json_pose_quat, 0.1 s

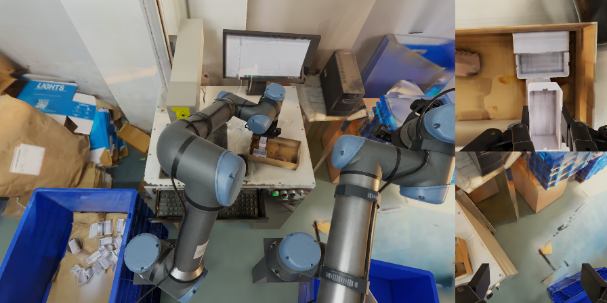R 269 -519 416, 39 -28 -88, -60 -80 -1, 88. L 519 -197 78, -1 0 -100, 25 97 0, 31. Camera -129 -2 1048, 51 -2 -86, -1 -100 2
{"right": {"position": [0.269, -0.519, 0.416], "rotation": [0.074, 0.918, -0.308, 0.238], "gripper": 0.088}, "left": {"position": [0.519, -0.197, 0.078], "rotation": [0.003, -0.128, -0.992, -0.001], "gripper": 0.031}}

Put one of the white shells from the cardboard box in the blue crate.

{"left": {"position": [0.519, -0.198, 0.089], "rotation": [0.001, -0.128, -0.992, 0.000], "gripper": 0.016}}
